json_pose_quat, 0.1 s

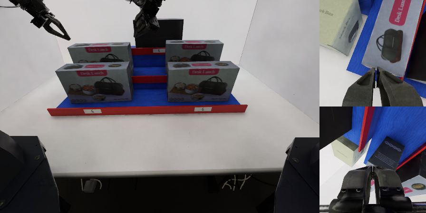R 528 108 221, 24 59 -77, -83 -28 -48, 0. L 506 389 218, 25 -54 -81, -94 -33 -7, 0. Camera -95 5 317, 80 1 -60, 1 -100 -1
{"right": {"position": [0.528, 0.108, 0.221], "rotation": [0.332, -0.800, 0.497, 0.056], "gripper": 0.000}, "left": {"position": [0.506, 0.389, 0.218], "rotation": [0.152, 0.769, -0.559, 0.270], "gripper": 0.000}}

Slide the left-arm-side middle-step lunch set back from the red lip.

{"right": {"position": [0.520, 0.120, 0.209], "rotation": [0.319, -0.799, 0.507, 0.051]}, "left": {"position": [0.492, 0.397, 0.211], "rotation": [0.166, 0.773, -0.555, 0.259]}}
